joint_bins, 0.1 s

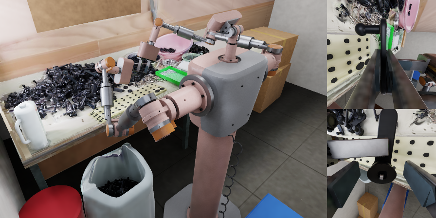R joints -2 95 29 -42 87 89 39, 559 41 162, -2 47 -88, 13 -88 -47, 59. L joints -131 -91 112 -95 -62 82 -58, 582 61 139, 17 -88 -44, 12 -42 90, 6. Camera -487 752 740, 63 -53 -56, -64 -77 0

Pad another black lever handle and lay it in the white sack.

131 126 129 128 129 132 128 191 128 128 128 128 128 128 128 0
